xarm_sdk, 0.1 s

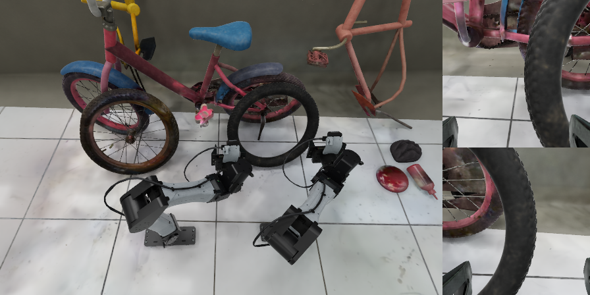R 292 -377 230, 98 -7 -20, -5 -99 11, 84. L 286 -4 211, 98 7 -17, 6 -100 -5, 82. Camera -196 34 980, 53 -2 -85, -4 -100 0
right.set_servo_cartesian([292.1, -376.7, 229.9, 152.6, -76.7, 24.0])
right.set_gripper_position(725)
left.set_servo_cartesian([286.1, -4.3, 210.8, -164.6, -79.7, -11.8])
left.set_gripper_position(710)

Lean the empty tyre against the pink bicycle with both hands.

right.set_servo_cartesian([290.3, -361.1, 216.3, 168.3, -77.1, 12.8])
right.set_gripper_position(722)
left.set_servo_cartesian([283.0, -8.7, 202.5, -197.9, -77.4, 18.3])
left.set_gripper_position(722)
